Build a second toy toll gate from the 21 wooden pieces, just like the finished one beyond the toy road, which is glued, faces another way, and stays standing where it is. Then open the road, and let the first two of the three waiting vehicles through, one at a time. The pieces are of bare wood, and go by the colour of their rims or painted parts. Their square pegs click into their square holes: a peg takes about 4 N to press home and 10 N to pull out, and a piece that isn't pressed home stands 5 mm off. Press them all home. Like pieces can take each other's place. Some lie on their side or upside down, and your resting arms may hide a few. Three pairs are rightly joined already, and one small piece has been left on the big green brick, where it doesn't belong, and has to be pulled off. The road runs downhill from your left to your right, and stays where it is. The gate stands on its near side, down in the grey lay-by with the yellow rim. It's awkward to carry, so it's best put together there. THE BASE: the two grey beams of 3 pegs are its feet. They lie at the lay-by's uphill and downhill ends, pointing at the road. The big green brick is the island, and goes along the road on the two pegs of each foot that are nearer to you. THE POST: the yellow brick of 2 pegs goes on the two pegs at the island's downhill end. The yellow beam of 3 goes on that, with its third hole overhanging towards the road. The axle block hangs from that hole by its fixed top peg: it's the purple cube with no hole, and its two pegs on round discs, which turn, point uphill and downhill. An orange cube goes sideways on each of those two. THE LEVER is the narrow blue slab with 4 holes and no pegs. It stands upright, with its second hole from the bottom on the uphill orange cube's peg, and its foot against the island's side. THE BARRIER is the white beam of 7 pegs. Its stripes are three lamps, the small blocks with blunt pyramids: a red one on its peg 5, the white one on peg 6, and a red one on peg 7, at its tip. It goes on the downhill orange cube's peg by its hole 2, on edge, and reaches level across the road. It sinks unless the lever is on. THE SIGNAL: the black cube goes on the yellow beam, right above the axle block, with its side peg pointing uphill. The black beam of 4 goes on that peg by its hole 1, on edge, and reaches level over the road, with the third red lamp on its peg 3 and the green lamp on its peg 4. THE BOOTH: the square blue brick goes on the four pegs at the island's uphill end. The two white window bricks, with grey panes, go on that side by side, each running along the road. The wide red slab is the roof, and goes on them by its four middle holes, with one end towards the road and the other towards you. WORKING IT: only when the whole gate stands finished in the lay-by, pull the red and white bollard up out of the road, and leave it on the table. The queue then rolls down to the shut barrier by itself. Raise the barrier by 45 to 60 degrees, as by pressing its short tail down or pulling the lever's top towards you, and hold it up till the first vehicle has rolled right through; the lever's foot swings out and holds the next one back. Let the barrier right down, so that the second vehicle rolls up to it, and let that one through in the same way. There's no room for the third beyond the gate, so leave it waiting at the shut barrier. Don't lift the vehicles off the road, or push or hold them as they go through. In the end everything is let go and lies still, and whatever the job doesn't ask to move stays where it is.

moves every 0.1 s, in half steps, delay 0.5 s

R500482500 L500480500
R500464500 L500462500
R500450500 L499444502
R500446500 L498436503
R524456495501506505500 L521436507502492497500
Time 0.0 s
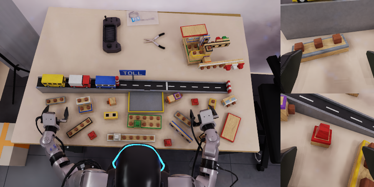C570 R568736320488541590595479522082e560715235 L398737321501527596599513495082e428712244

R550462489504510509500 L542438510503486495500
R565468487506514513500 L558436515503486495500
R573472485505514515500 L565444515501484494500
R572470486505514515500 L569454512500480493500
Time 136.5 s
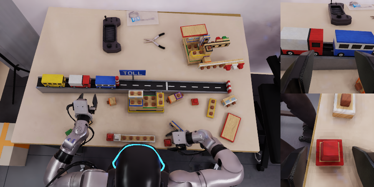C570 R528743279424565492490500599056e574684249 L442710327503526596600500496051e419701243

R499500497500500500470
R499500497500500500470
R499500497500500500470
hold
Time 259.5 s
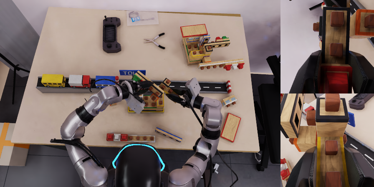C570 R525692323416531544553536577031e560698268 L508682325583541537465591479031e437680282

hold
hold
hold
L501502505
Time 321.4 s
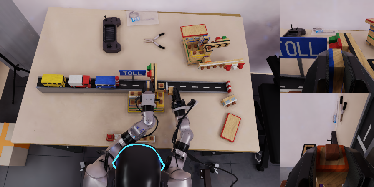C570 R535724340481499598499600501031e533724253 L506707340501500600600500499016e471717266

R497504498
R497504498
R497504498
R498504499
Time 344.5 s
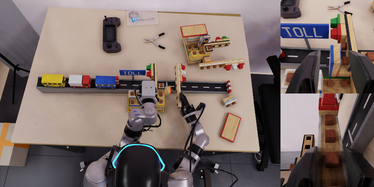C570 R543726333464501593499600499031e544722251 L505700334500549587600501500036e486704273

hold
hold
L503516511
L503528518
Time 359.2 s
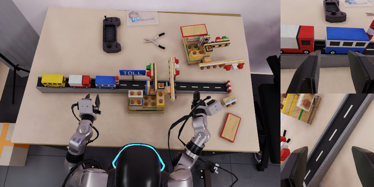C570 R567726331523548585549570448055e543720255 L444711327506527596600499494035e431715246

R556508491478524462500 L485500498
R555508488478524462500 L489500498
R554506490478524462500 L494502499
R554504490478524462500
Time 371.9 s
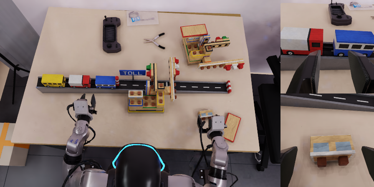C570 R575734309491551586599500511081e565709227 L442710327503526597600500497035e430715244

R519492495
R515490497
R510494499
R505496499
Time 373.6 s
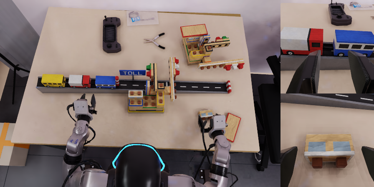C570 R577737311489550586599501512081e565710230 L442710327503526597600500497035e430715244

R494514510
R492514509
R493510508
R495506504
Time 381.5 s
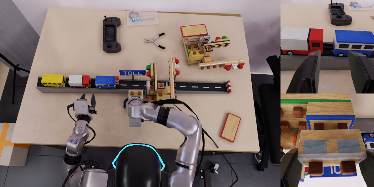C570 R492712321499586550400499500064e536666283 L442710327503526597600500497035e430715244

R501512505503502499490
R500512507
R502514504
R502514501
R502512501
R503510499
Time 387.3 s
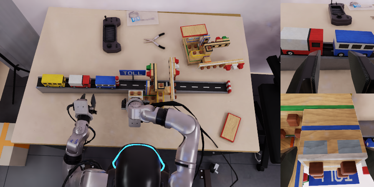C570 R492718322499585553400499501081e536668284 L442710327503526597600500497035e430715244

hold
R500466493
R498432483
R521420471500502500500
R543430465500504500500
R565466468498506499500
R568496470498504499500
R572516475500506500500e562492469
R572522475501506498500e559494465
R574526476502506497500
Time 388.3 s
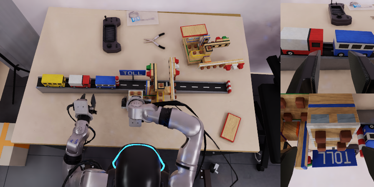C570 R496705320501584555400498504081e540663281 L442710327503526597600500497035e430715244

R574528476502504497500
R575528478501504498500
R573526477499504497500
R573526477499504497500
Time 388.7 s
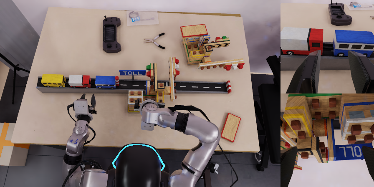C570 R510704316504583555400498509081e552660275 L442710327503526597600500497035e430715244

R573528477500504496500
R575530478500506496500
R573528477499504497500
R574528476499504497500
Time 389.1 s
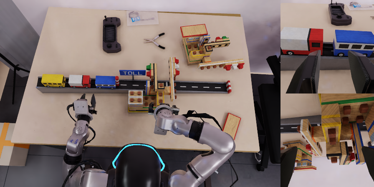C570 R524707313507582557401498515081e562661267 L442710327503526597600500497035e430715244

R574528476499504497500
R573530477499504497500
R575530478499506497500
R577532478499506497500
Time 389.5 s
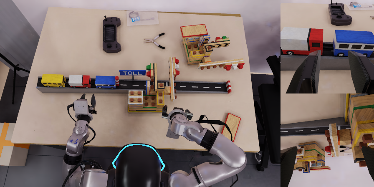C570 R538710310511581558402499521081e569663256 L442710327503526597600500497035e430715244

R577532478499506497500
R577534478498506496500
R577534478497506498500
R577536478498508499500
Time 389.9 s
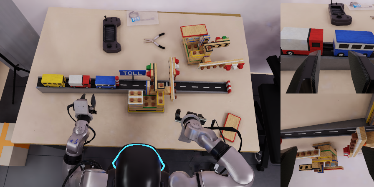C570 R552713306514579559403499525081e573664245 L442710327503526597600500497035e430715244

R580536477498508499500
R580538477499508497500
R581536475499508497500
R581538475499508497500
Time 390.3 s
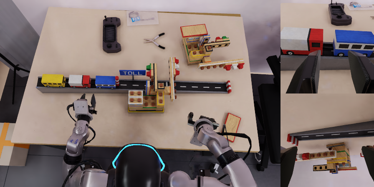C570 R566717303518578560405499530081e573664237 L442710327503526597600500497035e430715244

R581538475499510497500
R578538476499510497500
R555528481498506499500
R545524482498506499500
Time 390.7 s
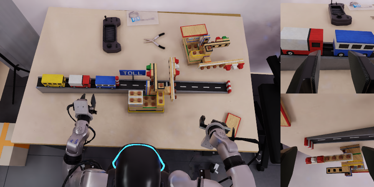C570 R579722301521577560406499534081e573664234 L442710327503526597600500497035e430715244

R540524482
R540526482497506498500
R536522481497506498500
R529520482
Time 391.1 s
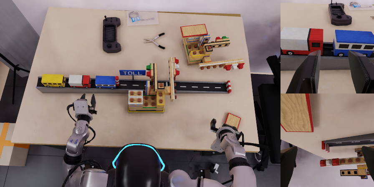C570 R592726298524576560408499539081e573664235 L442710327503526597600500497035e430715244

R524518482
R522518482
R522516482496504500500
R522516482
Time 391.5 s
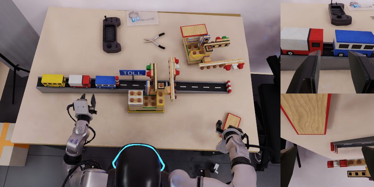C570 R597729297526575560409499541081e573665236 L442710327503526597600500497035e430715244

R521518484
R516516484
R511512485
R507510483
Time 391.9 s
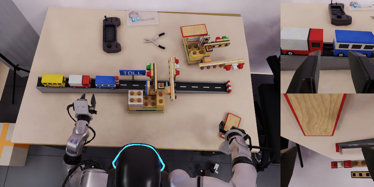C570 R601730297527575560409499541081e574666238 L442710327503526597600500497035e430715244

R506510485
R504512484
R504512484
R504508489
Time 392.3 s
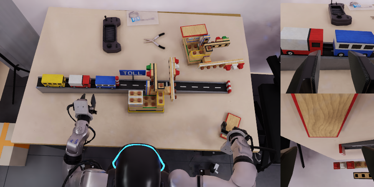C570 R602730297527575560409499541081e574666239 L442710327503526597600500497035e430715244

R502504492
R503502495
R502502497
hold
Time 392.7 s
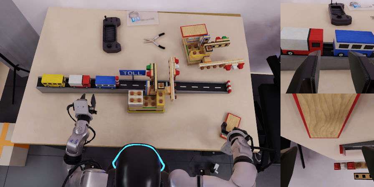C570 R603731295527576559409500542081e574666239 L442710327503526597600500497035e430715244

hold
hold
hold
R502518508
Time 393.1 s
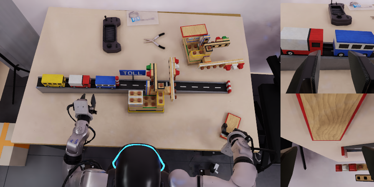C570 R603732295528576559409500542081e574666239 L442710327503526597600500497035e430715244

R506532513
R509536517
R516522509
R510518510
R509514508
R508514507
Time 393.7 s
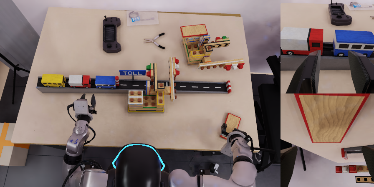C570 R603735296526577558409500541081e574667241 L442710327503526597600500497035e430715244

R509512505
R509510505
R509510505
R510512503
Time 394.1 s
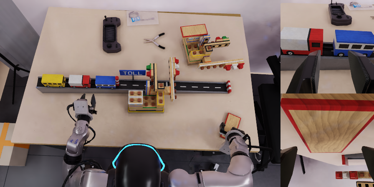C570 R604740298527577558409500542081e574670246 L442710327503526597600500497035e430715244

R508508502
R507500500
R505498499
R503498499501502498460
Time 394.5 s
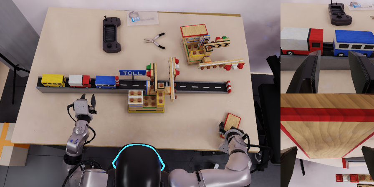C570 R605742299527577558409500542081e574672248 L442710327503526597600500497035e430715244

R504498498501502498460
R502500497500502500460
R501500498500500500460
R501500498500500500460
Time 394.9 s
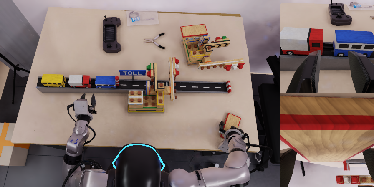C570 R605743299527577558409500542081e574673250 L442710327503526597600500497035e430715244

R501500498500500500460
hold
hold
hold
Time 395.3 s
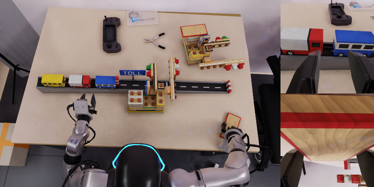C570 R605743299528576559410500543063e574673249 L442710327503526597600500497035e430715244

hold
R485470503
R471438506502498501490
R442416517501490503490
R423416522499486502490
R406420522496484500490
R397422526497482498490
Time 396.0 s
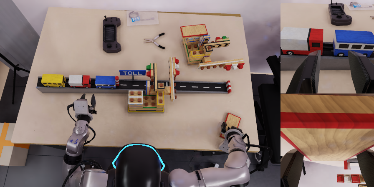C570 R605742299528576559410499544063e574671247 L442710327503526597600500497035e430715244

R401434528498482499490
R410446529501486498490
R417454528503488499490
R417456528503488499490
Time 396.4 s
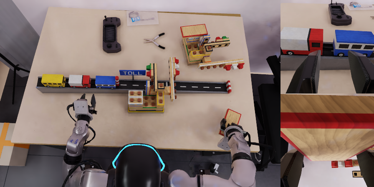C570 R596726301527576560409499542063e574666239 L442710327503526597600500497035e430715244

R413458531504486500490
R412462528504486500490
R412462528504488500490
R411462530504488500490
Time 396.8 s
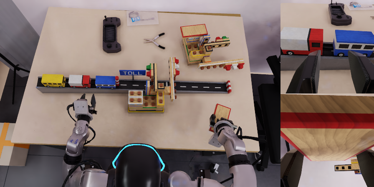C570 R582717304523577560407500536063e573664236 L442710327503526597600500497035e430715244

R414464529504488500490
R415464527504490500490
R413464526506490501490
R416464526506490501490
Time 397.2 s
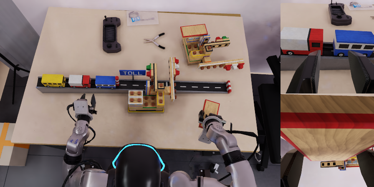C570 R568712307520577561405501530063e573664239 L442710327503526597600500497035e430715244

R416464526506490501490
R414462525506490501490e482502559
R416464526506490501490e480504560
R415456527510490503490
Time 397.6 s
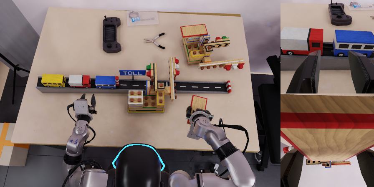C570 R554708311516577561403501524063e572663247 L442710327503526597600500497035e430715244

R415450532511490504490
R418458527507492504490
R419462525505492503490
R417464524507492504490
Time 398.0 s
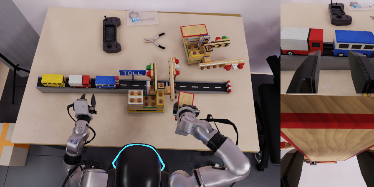C570 R540706314513579561402502518063e569662257 L442710327503526597600500497035e430715244

R419466525507492504490
R416472526507494504490
R415478527507494504490
R416480526507492504490
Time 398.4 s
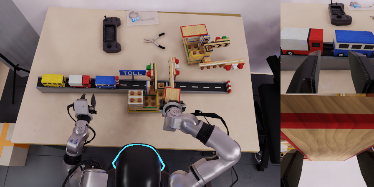C570 R526701318509578562401502512063e562661267 L442710327503526597600500497035e430715244

R423488525507494504490
R430496522507494504490
R438500520506494506490
R450494520507496504490e460490509
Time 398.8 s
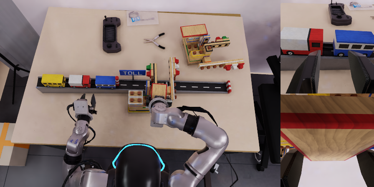C570 R512700321506578563400502507063e553661275 L442710327503526597600500497035e430715244

R463492513507496504490e470486504
R471494511505498503490
R475500507504498505490
R474498506504496505490
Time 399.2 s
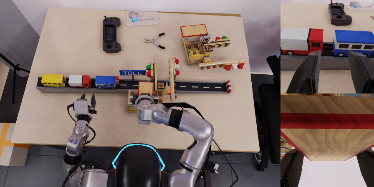C570 R500702324504578563400502503063e543661280 L442710327503526597600500497035e430715244

R475500504504494505490
R473504503504494505490
R473506503502494504490
R474508501502494504490
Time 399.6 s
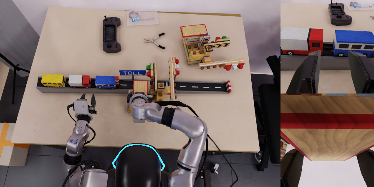C570 R496703326503577563400502503063e539661281 L442710327503526597600500497035e430715244

R477506500501494503490
R482500499
R485486503504498505490
R486484501504498505490
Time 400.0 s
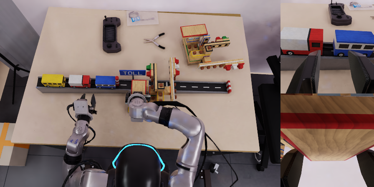C570 R495704327503576565400502503063e537662282 L442710327503526597600500497035e430715244

R486484501504498505490
R486484501505498503490
R487486502505498503490
R492488502
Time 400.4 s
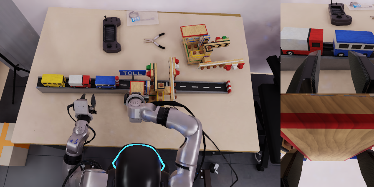C570 R493707326502577563400502501063e536663283 L442710327503526597600500497035e430715244

R496492502
R498496499
hold
hold
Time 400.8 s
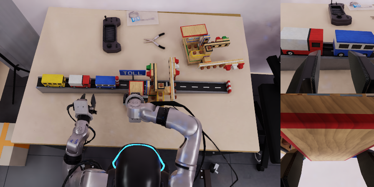C570 R492706326501577564400501501063e535663283 L442710327503526597600500497035e430715244

hold
hold
R503506499
R505510496
